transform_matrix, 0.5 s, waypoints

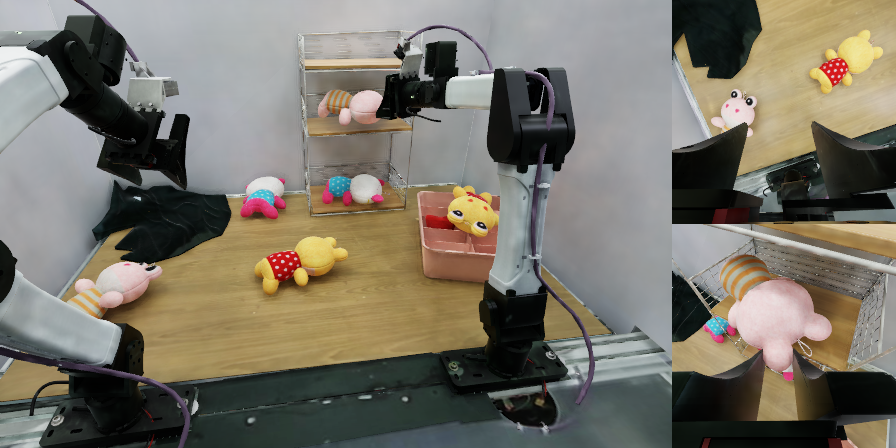R 554 -226 317, 87 45 -18, 46 -89 2, 32. L 251 252 289, 66 -23 -72, -32 -95 0, 82. Camera -367 36 533, 86 -13 -50, -15 -99 0
right matrix: 0.151 0.462 0.874 0.554 0.104 -0.887 0.451 -0.226 0.983 0.023 -0.182 0.317; gripper: 0.032
left matrix: 0.676 -0.325 0.661 0.251 -0.233 -0.946 -0.226 0.252 0.699 -0.002 -0.715 0.289; gripper: 0.082

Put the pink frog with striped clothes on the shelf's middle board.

right matrix: 0.137 0.439 0.888 0.593 0.093 -0.898 0.429 -0.226 0.986 0.024 -0.164 0.313; gripper: 0.000
left matrix: 0.677 -0.323 0.661 0.251 -0.231 -0.946 -0.226 0.252 0.699 0.000 -0.716 0.289
